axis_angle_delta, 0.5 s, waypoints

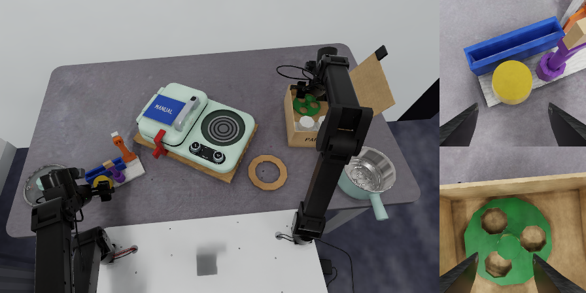R 458 -425 111, 33 -9 -94, -26 -97 0, 50. L 182 331 93, 57 3 -82, 4 -100 0, 65. Camera -146 -44 865, 50 -3 -87, -9 -100 -1

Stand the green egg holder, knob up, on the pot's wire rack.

right position: 0.9 -0.3 -2.0; rotation: -0.24 -0.97 -0.02 0.6; gripper: 1.0
left rotation: 0.69 0.67 -0.27 0.1; gripper: 6.6
